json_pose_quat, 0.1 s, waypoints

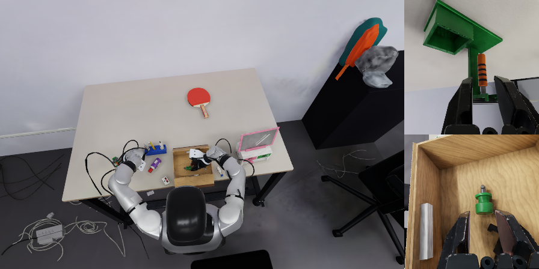R 319 -3 28, -8 71 -70, 98 -5 -17, 28. L 344 346 74, 20 62 -76, -95 31 1, 23. Camera -134 -40 1051, 54 -2 -84, -5 -100 -1
{"right": {"position": [0.319, -0.003, 0.028], "rotation": [0.320, -0.692, -0.608, -0.221], "gripper": 0.028}, "left": {"position": [0.344, 0.346, 0.074], "rotation": [0.279, -0.549, 0.761, 0.205], "gripper": 0.023}}

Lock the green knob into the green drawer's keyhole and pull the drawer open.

{"right": {"position": [0.321, 0.004, 0.020], "rotation": [0.317, -0.696, -0.603, -0.226], "gripper": 0.029}, "left": {"rotation": [0.279, -0.551, 0.760, 0.205], "gripper": 0.024}}
